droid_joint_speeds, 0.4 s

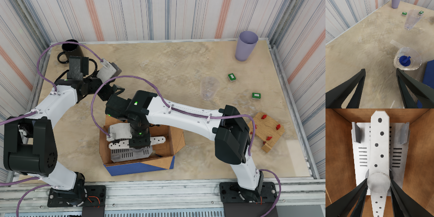R joints 67 117 106 -73 -5 -30, 157 83 134, -3 13 -99, 99 11 -1, 42. L joints -7 89 59 -19 34 32, 385 168 155, 48 -60 -64, -78 -63 0, 60. Camera -169 -2 936, 50 0 -87, -2 -100 -1

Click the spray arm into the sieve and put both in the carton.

[0.00, 0.02, -0.25, 0.25, 0.00, 0.00, 0.73, 0.00, 0.00, 0.00, 0.00, 0.00, 0.00, 0.34]
